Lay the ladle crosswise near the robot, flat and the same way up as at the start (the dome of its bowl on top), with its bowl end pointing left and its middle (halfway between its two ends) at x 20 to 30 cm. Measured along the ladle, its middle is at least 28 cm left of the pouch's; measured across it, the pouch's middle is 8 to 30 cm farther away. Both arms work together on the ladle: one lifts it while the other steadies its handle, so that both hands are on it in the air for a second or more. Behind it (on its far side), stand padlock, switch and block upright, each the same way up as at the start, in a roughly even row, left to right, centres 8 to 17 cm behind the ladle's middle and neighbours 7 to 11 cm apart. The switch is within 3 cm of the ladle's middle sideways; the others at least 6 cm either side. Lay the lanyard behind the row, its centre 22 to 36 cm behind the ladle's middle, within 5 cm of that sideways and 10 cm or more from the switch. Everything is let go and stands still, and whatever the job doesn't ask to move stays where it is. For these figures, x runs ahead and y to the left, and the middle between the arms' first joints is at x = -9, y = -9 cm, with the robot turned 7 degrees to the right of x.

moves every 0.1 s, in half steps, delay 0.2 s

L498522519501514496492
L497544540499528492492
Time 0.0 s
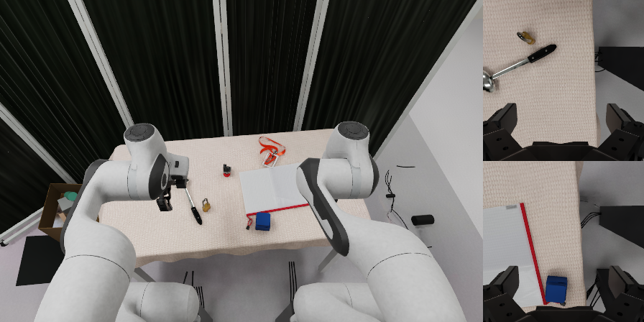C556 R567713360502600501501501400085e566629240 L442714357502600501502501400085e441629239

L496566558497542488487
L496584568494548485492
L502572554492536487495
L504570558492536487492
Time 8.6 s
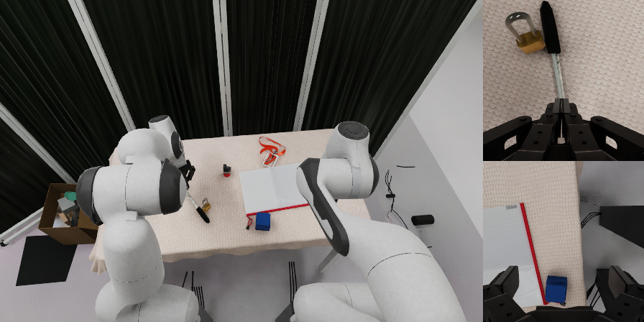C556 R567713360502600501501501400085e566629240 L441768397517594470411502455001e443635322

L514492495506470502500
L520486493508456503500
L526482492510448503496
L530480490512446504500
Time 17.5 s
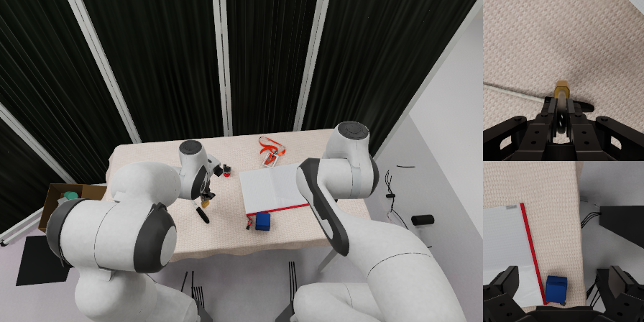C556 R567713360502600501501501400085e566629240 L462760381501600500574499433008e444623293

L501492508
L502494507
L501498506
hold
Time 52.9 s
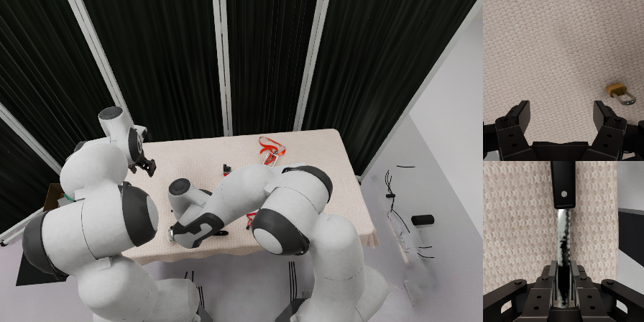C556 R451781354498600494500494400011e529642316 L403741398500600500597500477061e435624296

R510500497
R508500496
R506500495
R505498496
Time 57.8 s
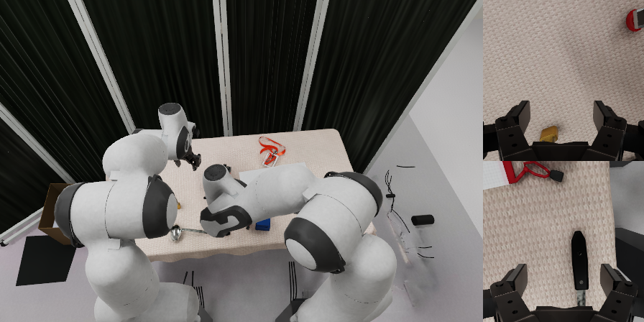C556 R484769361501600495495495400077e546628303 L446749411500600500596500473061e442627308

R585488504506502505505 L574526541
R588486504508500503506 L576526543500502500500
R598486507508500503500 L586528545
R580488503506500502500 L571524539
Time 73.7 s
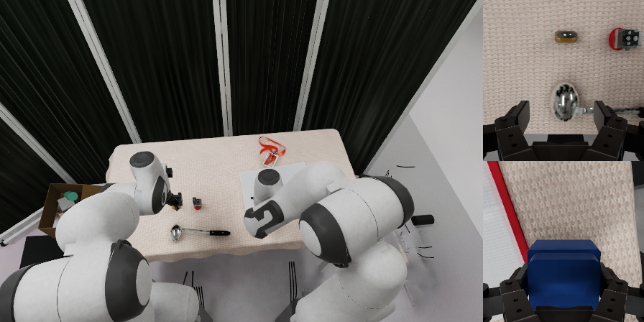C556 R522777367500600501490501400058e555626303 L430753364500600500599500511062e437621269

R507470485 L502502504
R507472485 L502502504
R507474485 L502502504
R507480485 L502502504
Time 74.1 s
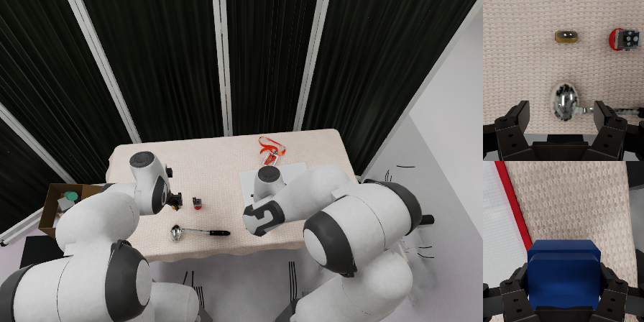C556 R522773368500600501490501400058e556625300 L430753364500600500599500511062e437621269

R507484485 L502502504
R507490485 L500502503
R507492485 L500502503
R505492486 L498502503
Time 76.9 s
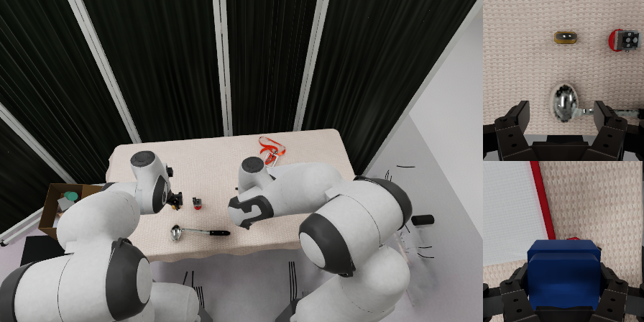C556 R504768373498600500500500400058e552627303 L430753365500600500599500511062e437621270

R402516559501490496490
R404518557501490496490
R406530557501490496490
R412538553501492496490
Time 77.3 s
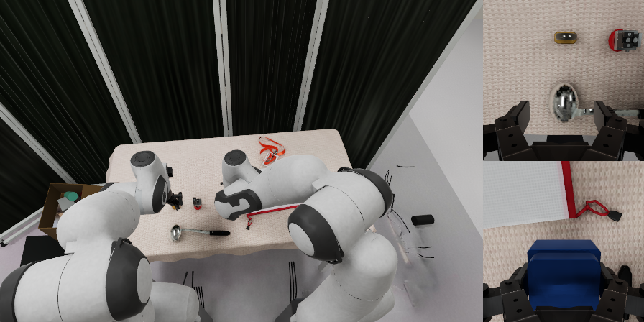C556 R491768379498600500505500400058e547630310 L430753365500600500599500511062e437621270

R421544551501492496490
R441540541501494496490
R458544536501496496490
R470544530502498494490
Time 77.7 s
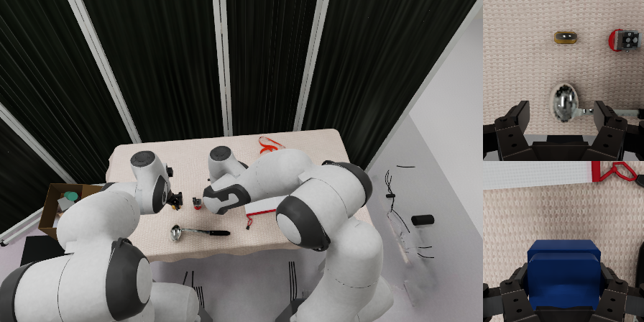C556 R480772384498600499510499400058e543635317 L430753365500600500599500511062e437621270

R478542526504498495490
R480540523504498495490
R483532522504498495490
R486528522505500496490
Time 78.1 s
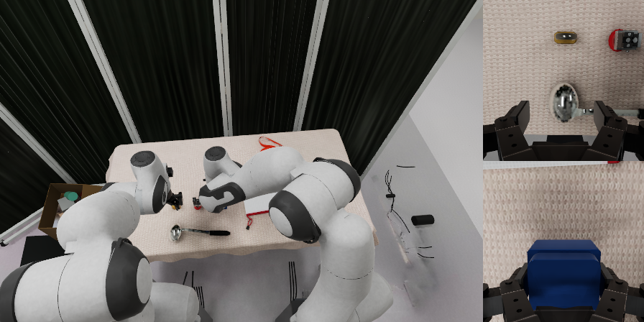C556 R477777385498600498511498401058e540639321 L430753365500600500599500511062e437621270

R489528522506500495490
R491528521506500495490
R493530520508500496490
R493530520507500498490
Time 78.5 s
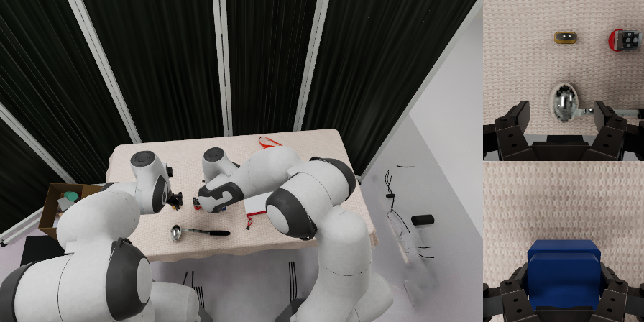C556 R476780386499600497512497401058e539641323 L430753365500600500599500511062e437621270

R493524520507500498490
R493518520507500498490
R491512521507500498490
R491510521507500498490
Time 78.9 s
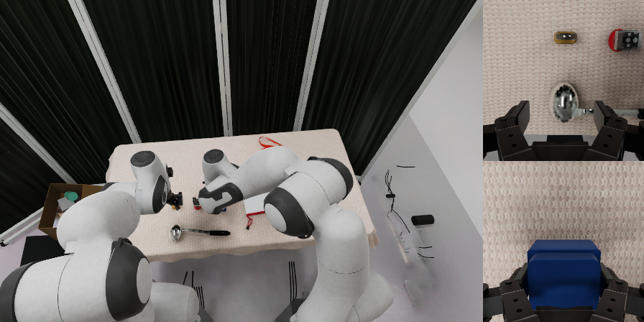C556 R476782385499600496512497401058e538643324 L430753365500600500599500511062e437621270

R491510521507500498490
R492510517507500498490
R493510510
R496506505
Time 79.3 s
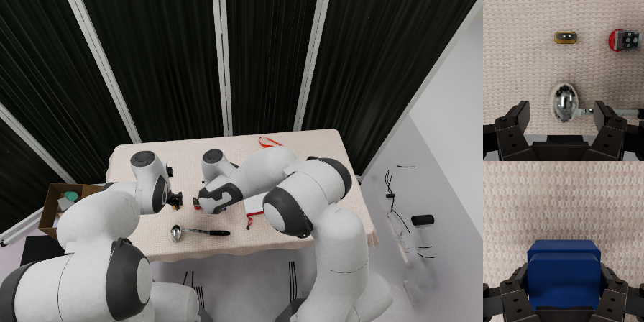C556 R475783388500600499512499401058e537643325 L430753365500600500599500511062e437621270

hold
hold
hold
hold
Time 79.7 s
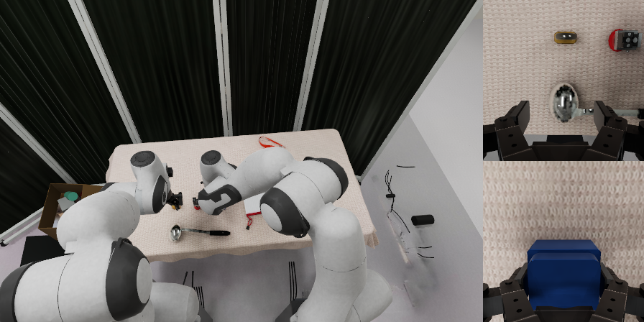C556 R475784388500600500512500401058e536644325 L430753365500600500599500511062e437621270

hold
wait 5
R502498497500500500527
R502498497500500500527
R502498497500500500527
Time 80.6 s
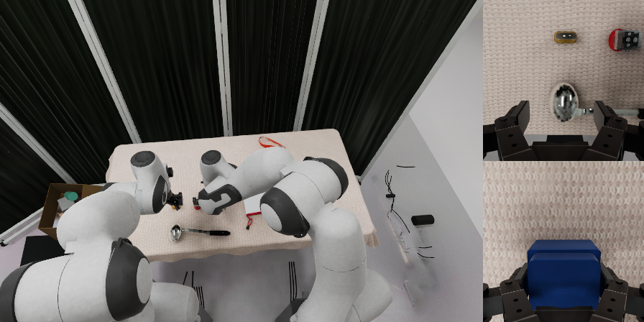C556 R475784388500600500512500401058e536644325 L430753365500600500599500511062e437621270

R502498497500500500520
R502498497500500500511
hold
hold
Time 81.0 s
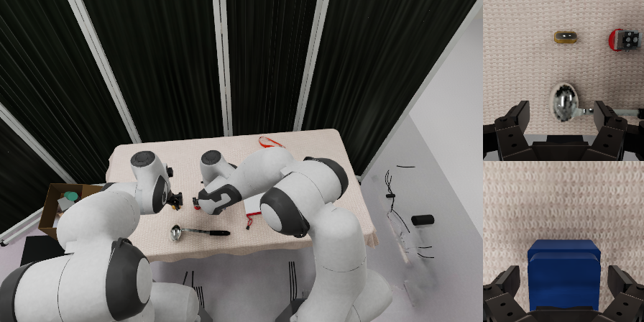C556 R475784388500600500512500401085e536644325 L430753365500600500599500511062e437621270

hold
hold
hold
hold
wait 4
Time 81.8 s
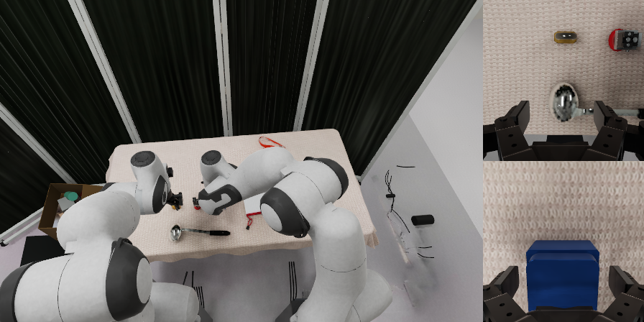C556 R475783388500600500512500401085e536644325 L430753365500600500599500511062e437621270

R499474502
R500450503
R521422521500490500500
R545400537498480499500
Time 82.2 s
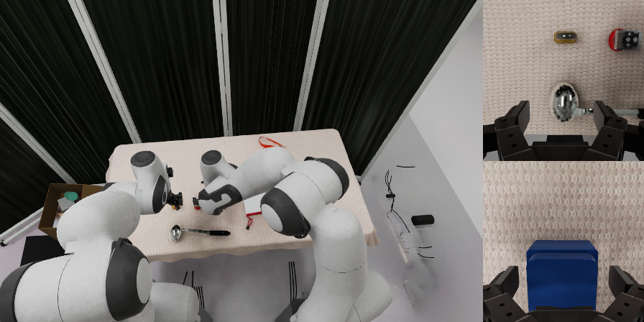C556 R475782389500600501512501401085e538643324 L430753365500600500599500511062e437621270

R567414551496470499500
R578436559496466499500
R578462559494466501500
R549486538492474501500
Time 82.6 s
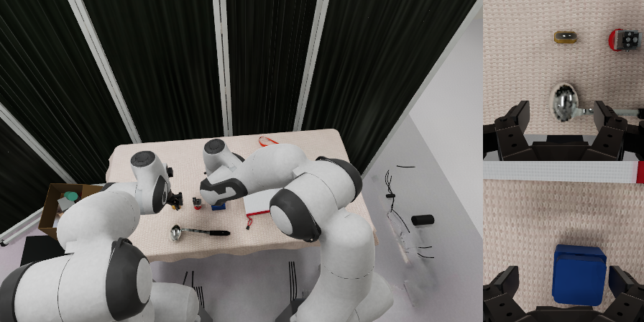C556 R482768396501600503523503403085e542638321 L430753365500600500599500511062e437621270

R543498536492474501495
R540502540490472503495
R546500552490466503500
R532500547490474503500
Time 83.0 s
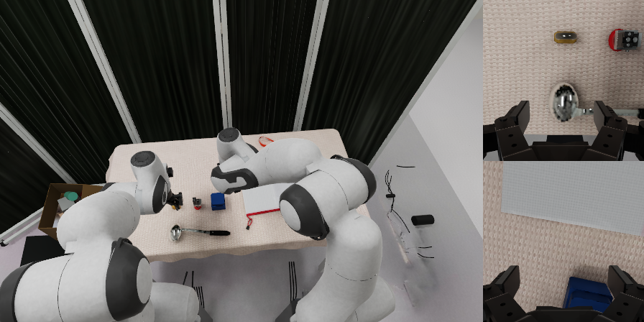C556 R493766403501600504535503406080e547637321 L430753365500600500599500511062e437621270

R534504554492474504500
R535508559492472504500
R542510567492468504500
R529512555492476504500
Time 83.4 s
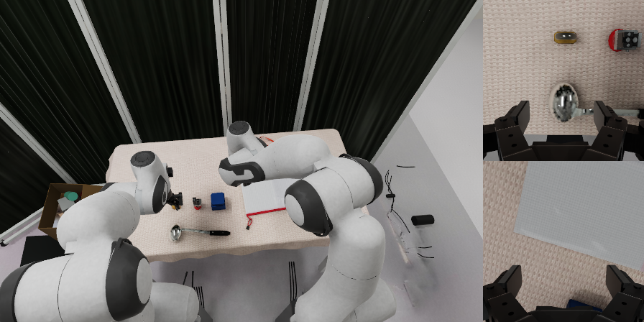C556 R501765410502600504547502412080e551637323 L430753365500600500599500511062e437621270

R532514560492474504500
R536514562490470503500
R544512571490466503500
R530512560492474504500
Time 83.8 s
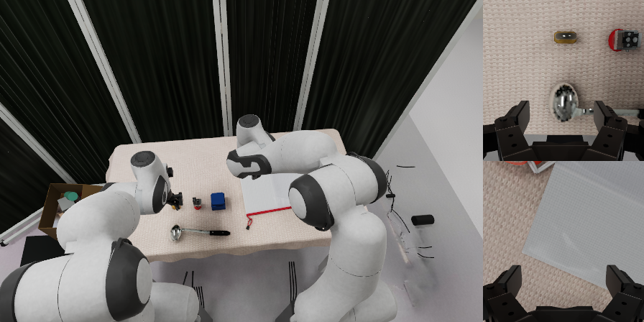C556 R509765417501600503558502419080e554639326 L430753365500600500599500511062e437621270

R536512565493472502500
R538514566493470502500
R547514574493466502500
R534514561493474502500
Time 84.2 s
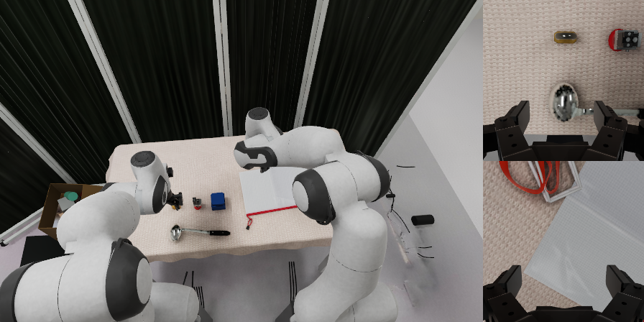C556 R517764424501600503568501427080e557641329 L430753365500600500599500511062e437621270

R539518565493472502500
R541520569493470502500
R542520570493468502500
R536520565493472502500
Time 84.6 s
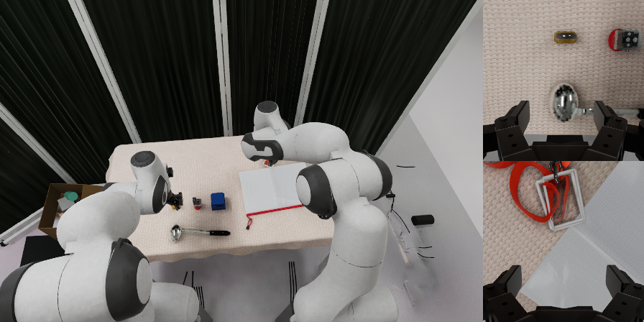C556 R525764432501600502577501436080e560644333 L430753365500600500599500511062e437621270

R528530556495476504500
R519536547496480502500
R511540541496482502500
R508540536496484502500
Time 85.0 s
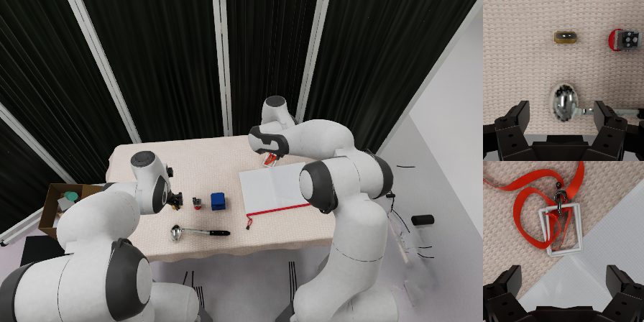C556 R532766439501600502583500445080e562648336 L430753365500600500599500511062e437621270

R505536534495486504500
R504532531495488504500
R504528531496488502500
R505526529496490502500
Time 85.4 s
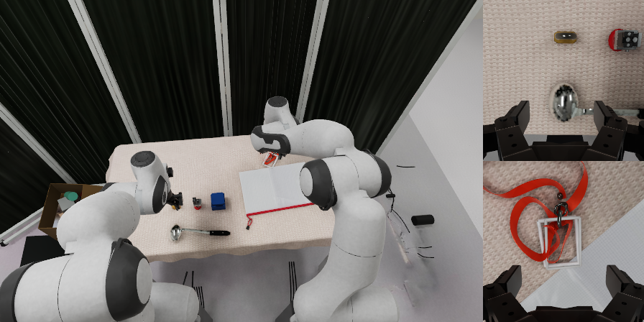C556 R534769441501600502586500449080e563650339 L430753365500600500599500511062e437621270

R504526528496490502500
R503524525496490502500
R500522523496492502500
R498518519496494502500
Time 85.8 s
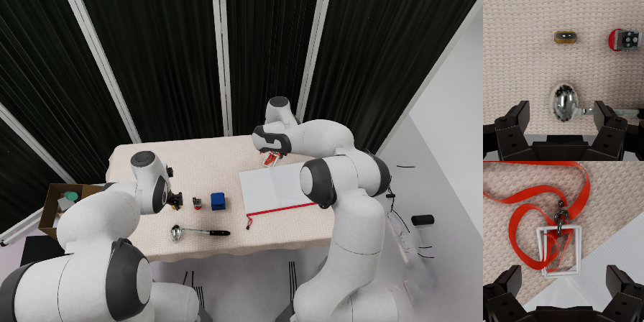C556 R535771443501600502588500452080e564652341 L430753365500600500599500511062e437621270

R495516516496494502500
R495514516496496502500
R495514516496496502500
R496512515496496502500
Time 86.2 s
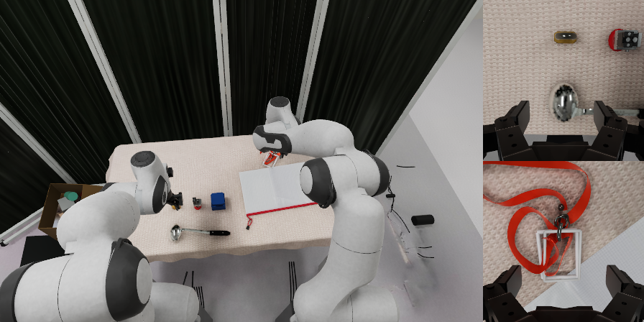C556 R536772443501600502588500453080e564654342 L430753365500600500599500511062e437621270

R496508515
R497502510
R498498506
R499494502
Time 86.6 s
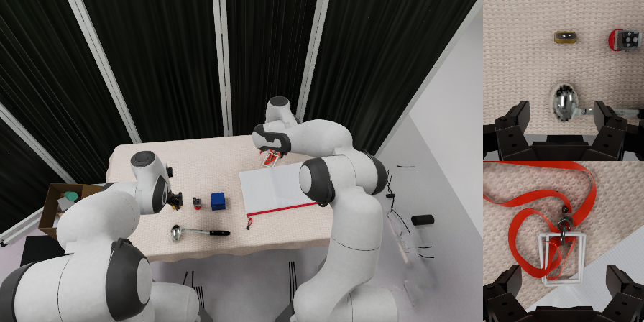C556 R535774445501600500589499454080e564656343 L430753365500600500599500511062e437621270

R500494497
R499496494
R499498494
R500498493
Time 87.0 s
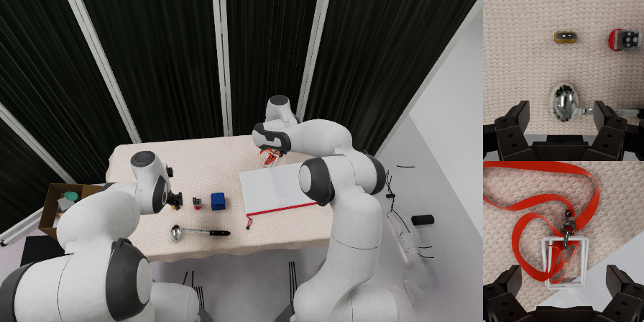C556 R535774446500600500589500454080e564657344 L430753365500600500599500511062e437621270

R502498494
R502498494
R502498494
R502498494
R505522504
R509546514500498500500
R509562514
R507570518
R504566518
R501556518
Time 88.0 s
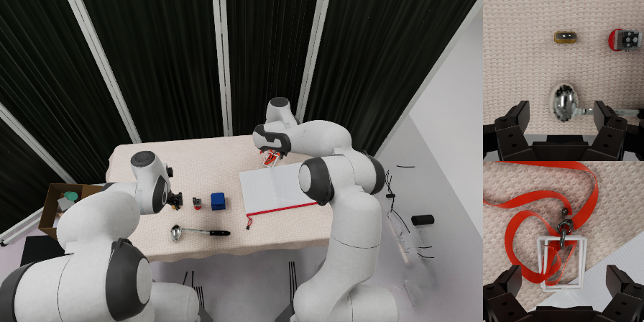C556 R536779444500600498589499455080e564659345 L430753365500600500599500511062e437621270

R500536520
R500520523506498499500
R500510523506498499500
R502506524506498499500
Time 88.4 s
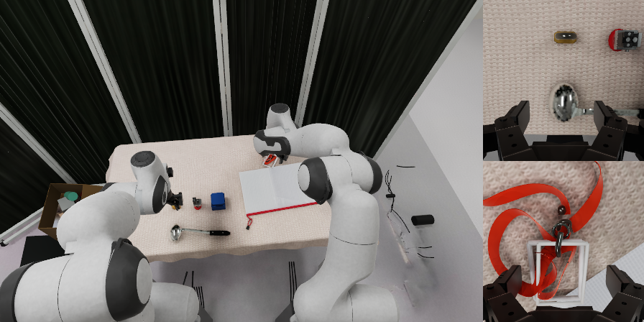C556 R536785444499600497589499455080e564661347 L430753365500600500599500511062e437621270

R500508523506498499500
R501508521506498499500
R501510518506500499460
R501510516504500498460
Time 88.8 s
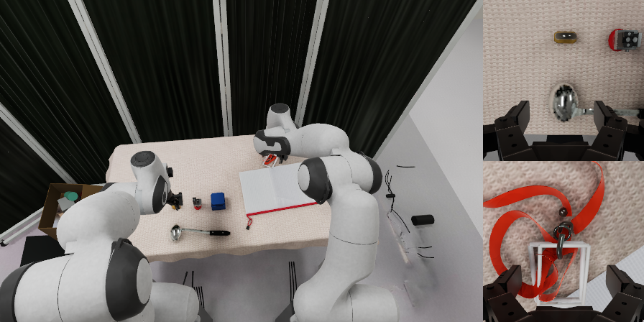C556 R536784445499600498589500455080e564662347 L430753365500600500599500511062e437621270

R498508509501500498460
R496504505501500498460
R496500502501500498460
R497500498500500500460
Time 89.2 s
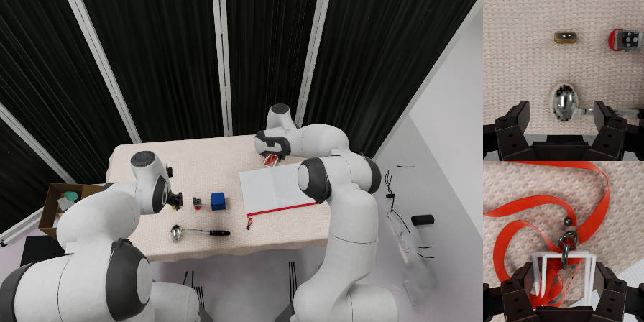C556 R536786447499600500589500455052e564663348 L430753365500600500599500511062e437621270

R498500496500500500460
R500500497500502500460
hold
hold
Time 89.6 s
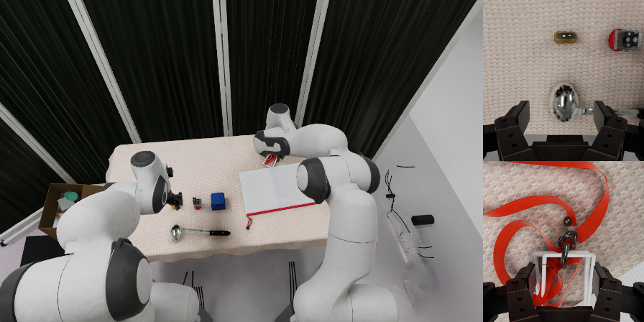C556 R536786447500600500590500456051e564663348 L430753365500600500599500511062e437621270

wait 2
R501484496
R501468496
R501434496
R501402496
R500408493
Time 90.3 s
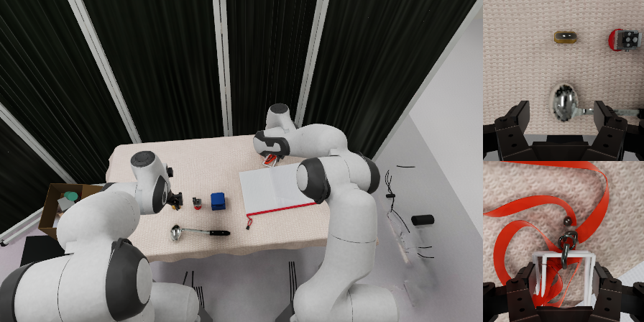C556 R536785448500600501589500455051e564662347 L430753365500600500599500511062e437621270

R498426486
R497454480494500501490
R497476478493500502490
R499488479493500502490
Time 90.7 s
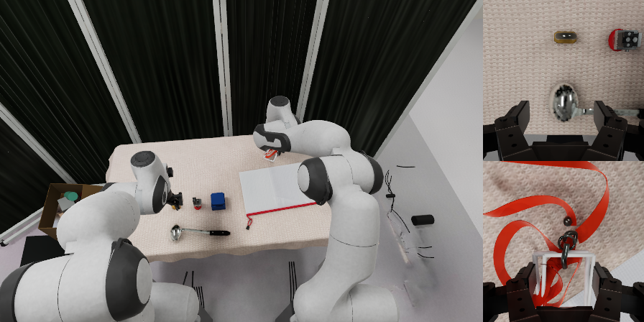C556 R536774449501600502590500455051e564659345 L430753365500600500599500511062e437621270

R499494484
R503496490
R504496495
R503496500
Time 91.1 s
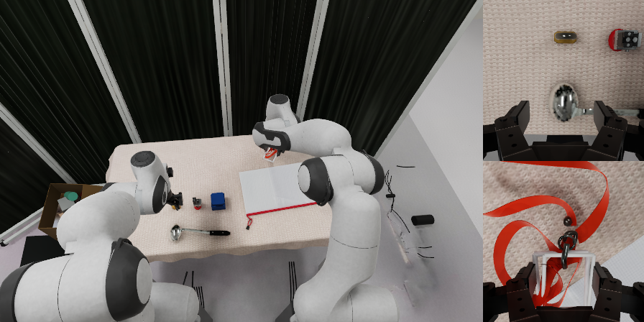C556 R536774447501600500589499455051e564657344 L430753365500600500599500511062e437621270

R502496501
hold
hold
hold
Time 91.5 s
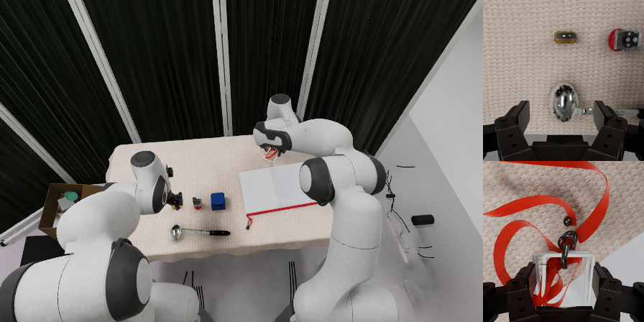C556 R536773447500600500589500455051e564657344 L430753365500600500599500511062e437621270

hold
hold
R472502491
R445500480
R431500475
